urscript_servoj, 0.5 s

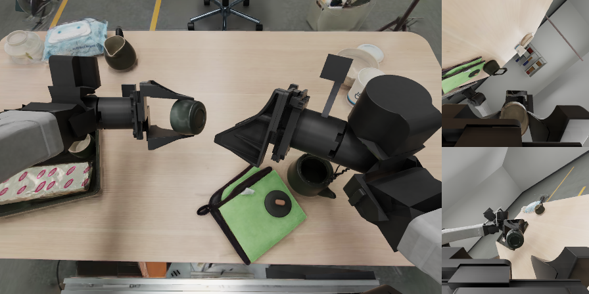R joints 14 67 37 19 -45 34, 284 -38 218, 50 85 -13, 61 -45 -65, 73. L joints -7 101 61 -6 75 -91, 327 36 207, 7 -98 -18, 72 -8 69, 57. Camera 105 -14 548, 43 -1 -90, -5 -100 -1
servoj([0.2474, 1.1720, 0.6526, 0.3348, -0.7837, 0.5901]) # right
rq_move(3) # right
servoj([-0.1218, 1.7567, 1.0638, -0.0968, 1.3064, -1.5884]) # left
rq_move(58) # left

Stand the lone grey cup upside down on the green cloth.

servoj([0.3355, 1.2842, 0.7076, 0.4020, -0.7004, 0.6069]) # right
rq_move(0) # right
servoj([-0.1218, 1.7566, 1.0629, -0.0968, 1.3064, -1.5884]) # left
rq_move(93) # left
